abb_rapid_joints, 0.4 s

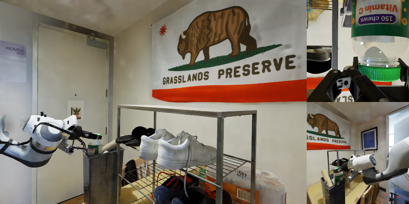R joints -70 -47 94 -130 -10 200 57, 617 371 443, 93 14 -34, -15 99 -1, 59. Camera 279 -504 662, 66 75 -1, 75 -66 2
MoveAbsJ [-70.3,-47.2,93.8,-129.7,-9.9,200.1,57.4], vmax, fine, tool0;
g_MoveTo 59.4;

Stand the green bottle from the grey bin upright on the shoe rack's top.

MoveAbsJ [-69.9,-46.2,93.6,-129.7,-10.3,200.0,57.1], vmax, fine, tool0;
g_MoveTo 19.0;
